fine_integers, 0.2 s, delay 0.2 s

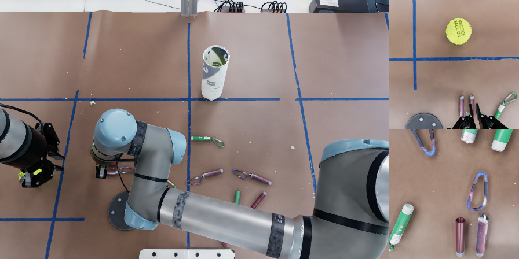R 369 256 51, 1 42 -91, -100 1 0, 14. L 322 287 231, 0 0 -100, 100 -2 0, 22. Camera 186 -20 795, 35 -1 -94, -2 -100 1
36945,25612,5110,-19756,19846,4315,1422,32168,28658,23129,22435,21981,-11,2218

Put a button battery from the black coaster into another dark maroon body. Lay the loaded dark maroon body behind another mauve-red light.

37138,24242,5427,-19467,20068,4239,1486,32181,28650,23134,22439,21987,-9,2272
